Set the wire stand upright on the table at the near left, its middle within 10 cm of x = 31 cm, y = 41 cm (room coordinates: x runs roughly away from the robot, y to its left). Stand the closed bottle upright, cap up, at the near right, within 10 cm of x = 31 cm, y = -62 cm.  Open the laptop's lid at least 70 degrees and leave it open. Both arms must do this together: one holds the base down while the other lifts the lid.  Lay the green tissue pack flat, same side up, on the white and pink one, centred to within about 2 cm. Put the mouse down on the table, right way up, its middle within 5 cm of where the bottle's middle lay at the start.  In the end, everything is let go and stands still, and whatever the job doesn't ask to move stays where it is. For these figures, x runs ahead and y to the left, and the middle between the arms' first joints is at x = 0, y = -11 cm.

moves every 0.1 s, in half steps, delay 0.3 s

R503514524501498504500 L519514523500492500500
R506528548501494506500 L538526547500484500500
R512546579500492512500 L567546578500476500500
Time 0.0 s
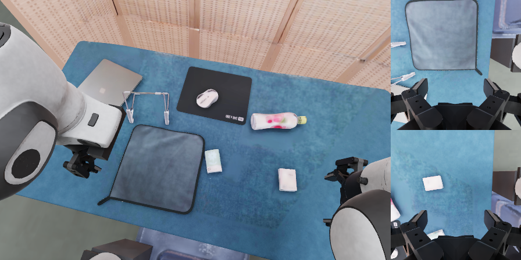C567 R572622259501600500474500403085e543536147 L447621287499600499477499403085e422537175

R515552593501492514500 L578552592500470500500
R516552599501490514500 L579552596500470500500
R514552597501490514500 L575550595500470500500
R510552598501490514500 L575548595500470500500
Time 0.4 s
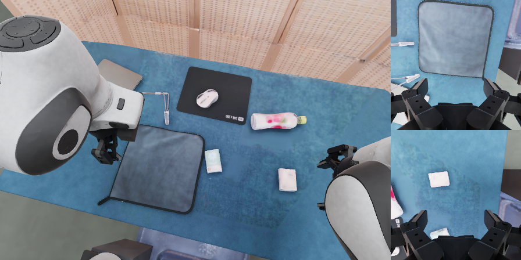C567 R574631272494600501479500402085e548532161 L459630301499600500494500400085e427532190

R514552597501490514500 L578550592500470500500
R514552595501490514500 L577550594500470500500
R514552597503490516500 L575550597500470500500
R516552597503492516500 L575552597500470500500
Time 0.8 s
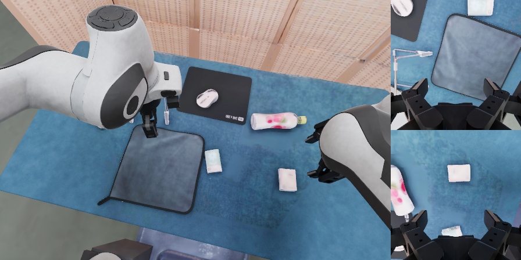C567 R577643292484599500487498401085e555531188 L475641320500600500517500401085e435531218

R516552597501492514500 L577552594500470502500
R514552595501490514500 L579552594500470502500
R514550597501490514500 L575550595500470502500
R514552595501490514500 L575550597498470500500
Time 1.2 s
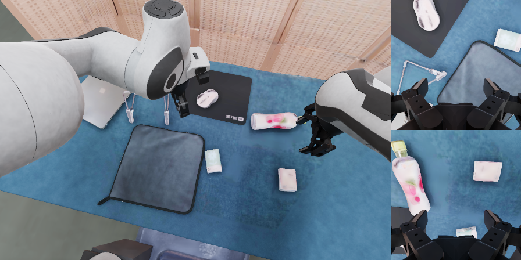C567 R580654311474597501494499400085e560537212 L492652339500600500539500408085e443539243

R514552595501490514500 L575550595498470500500
R501560575500492512500 L561560579500474502500
R493566555500494510500 L548570562500480502500
R484556524 L523564532500490502500
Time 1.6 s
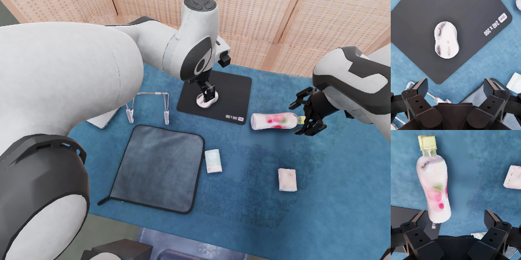C567 R583666331465594499501500400085e565550231 L508663358501600499559499420085e451554261

R484542512 L508552517
R492518502 L496522503
R498506500 L498506502
hold
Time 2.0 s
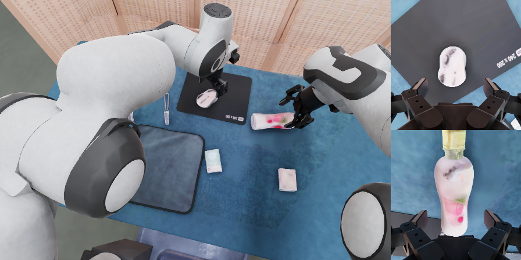C567 R580678338461592498504499400085e568561241 L514677366500600499566500425085e458567271

hold
hold
hold
hold
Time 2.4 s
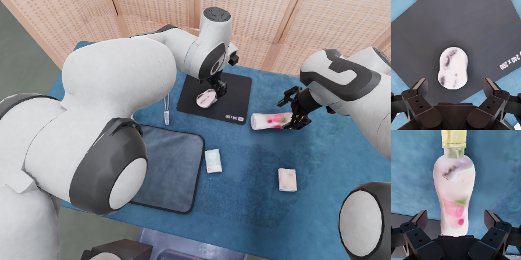C567 R580678338461592498504500400085e568562242 L514678366500600500566500425085e458570272

hold
R495522503 L501530506500504500500
R491546504 L502560512500508500500
R482562504 L503580514
R478556504 L502576510
R482532504 L501542506
R490518502 L503520504
R498508500 L500504502
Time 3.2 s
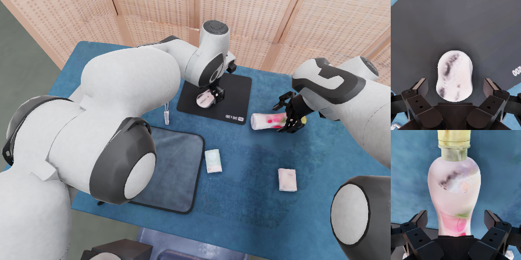C567 R577689338461592498504500400085e568565244 L514692368500600500564500423085e460576275

hold
hold
hold
hold
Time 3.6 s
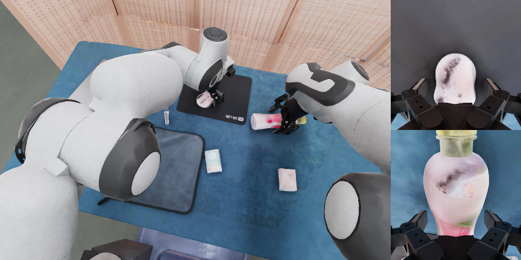C567 R576691338461592498504500400085e568567246 L514695368500600500564500423085e461579276

R500500500500502500460 L500500500500502500460
R500500500500502500460 L500500500500500500460
R500500498500500500460 L500500500500500500460
R498500498500500500460 L500500500500500500460
R500498498500500500460 L500500500500500500464
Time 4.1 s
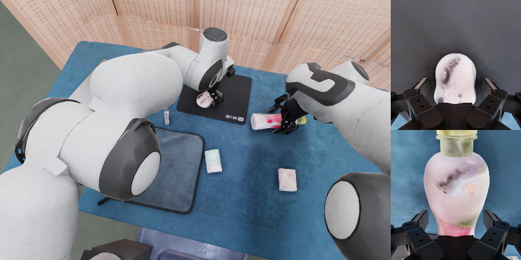C567 R576691338461592498503500400067e568567246 L514695368500600500563500423067e461578276

R500500500500500500460 L500500500500500500464
R500500500500500500460 L500500500500500500464
R500500500500500500460
R505472497498502490490 L500480500
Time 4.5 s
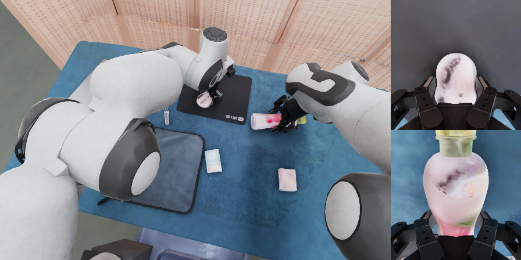C567 R576691338460592498504500400060e568566245 L514695368500600500563500423062e460578276

R511444492494506481490 L502462500
R515406483491510467490 L511434494
R518392478490510461490 L520424488
R533406454487512456490 L542440477498510500490
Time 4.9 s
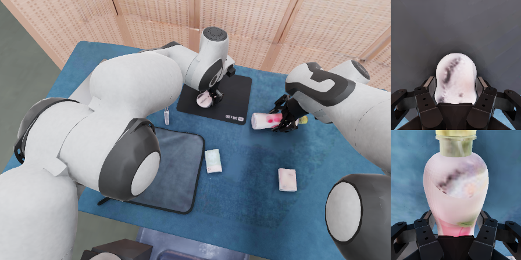C567 R577686338466594498501498400060e565563243 L514692369500600500563500423062e461577275

R544424438486514454490 L555460472498520500490
R558460414487512456490 L567484470500520500490
R558480406489512457490 L568494472500518500490
R563496401489512459490 L567500470500518500490
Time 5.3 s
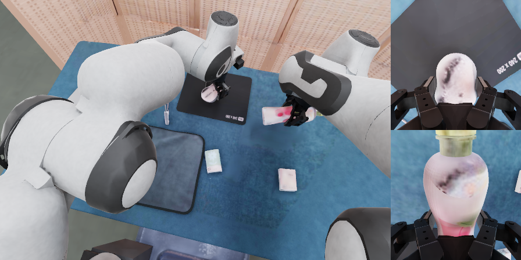C567 R585665328500600490489490401060e556549232 L524679364500600500556500417062e463572272

R563496401490510461490 L570500471498518500490
R562494403490510461490 L570496471500520500490
R562492403492510461490 L568496474500520500490
R560494404492510461490 L568498472500518500490
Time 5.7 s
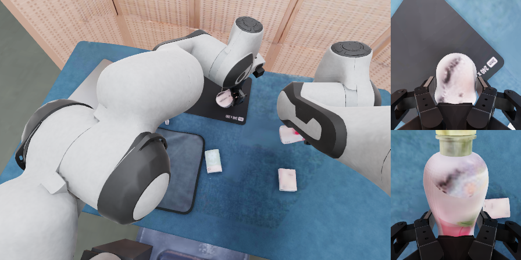C567 R596664309524595482479487403060e553542223 L537679358500600500545500411062e467574270

R562494403492510461490 L568498472498518500490
R564492403490512461490 L570496473500518500490
R562492403492512461490 L570496473500518500490
R560490404492510461490 L570498473500518500490
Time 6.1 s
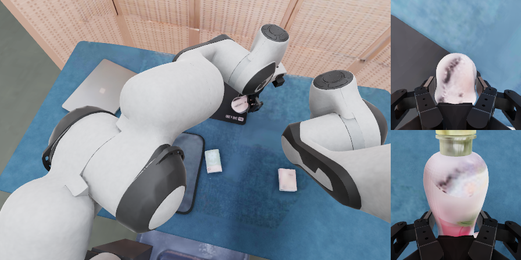C567 R609663289548584473468488406060e552538215 L552679351500600500532500405062e474578268

R562492403490510461490 L570498473498518500490
R562492405490510461490 L568500474500520500490
R562492407491510459490 L568502474500520500490
R556514415492510461490 L560522475500518500490
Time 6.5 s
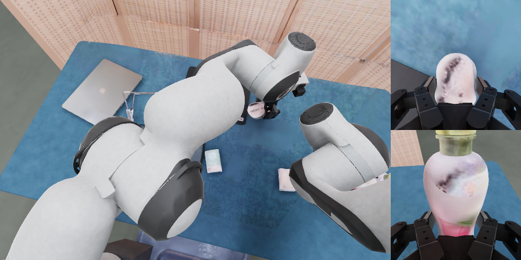C567 R622662267566565462457492410060e553536213 L567679344500600500518500402062e481586266

R549536422490510461490 L553540481498514500490
R534554456493506477490 L533548491500508500490
R519560482498502492490 L516542499
R509540502 L503524504
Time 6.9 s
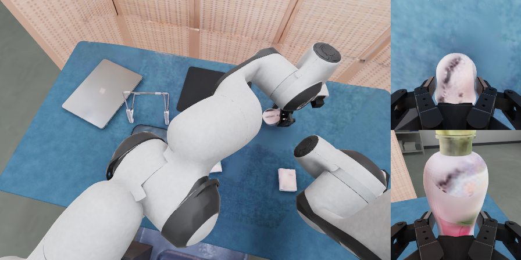C567 R633665248578542453449499414060e552539218 L580684338500600499505499400062e487599264

R510522500 L501518504e505538495
R505518503 L500516502
R503516504 L502516500e505534495
R503510504 L500508502
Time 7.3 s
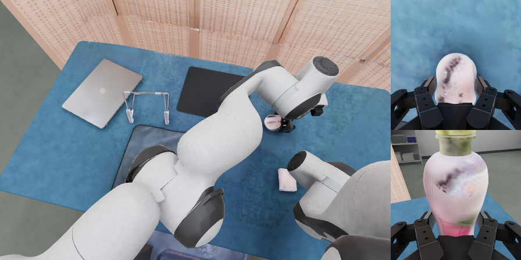C567 R635675245578540452448499415060e550546229 L582692338500600500504500400062e490611262

R503508504 L500504502
R505504503 Le503518495
R505502503
R505502503
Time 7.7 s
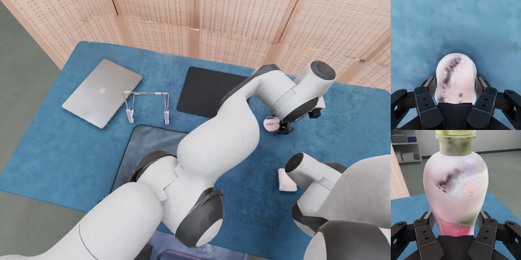C567 R635678245578539452448499415060e550548231 L582695338500600500503500400062e490616262

R503502504
R503502504
R503502504
R503502504
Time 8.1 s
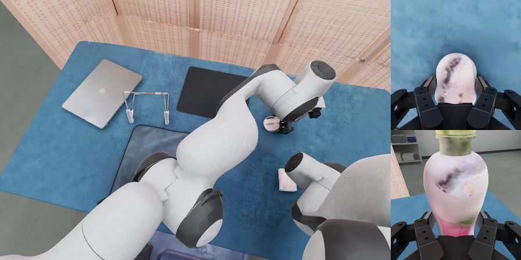C567 R635678245579539452448499415060e550548232 L582695338500600500503500400062e491617261

R503502504
R503502504
R503502504500500500525 L498500500500500500523
R503502504500500500525 L498500500500500500523
R503502504500500500525 L498500500500500500523e502504498
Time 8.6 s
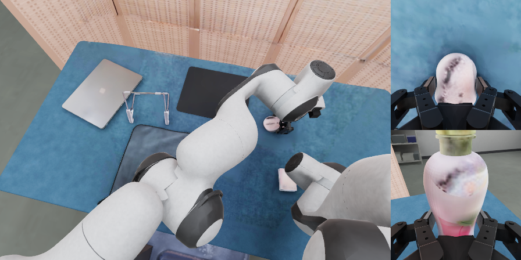C567 R635678245579539452448499415060e550549232 L582695338500600500503500400062e491617262

R505500503500500498518 L500498500500500500516e502508498
R481486516500500498509 L498464502500498500506e498466502
R457476527 L498436502
R423460545 L475398505e473352520
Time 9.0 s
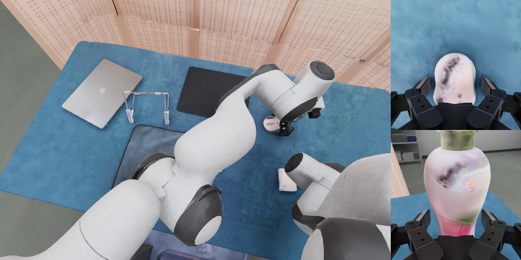C567 R635678246579539452448499414085e549548231 L582695338500600500503500400085e490614262

R448472527 L459426511e471376518
R445470530 L448436505
R429478533510510508500 L430452496500504502500
R394472551521518514500 L396432501
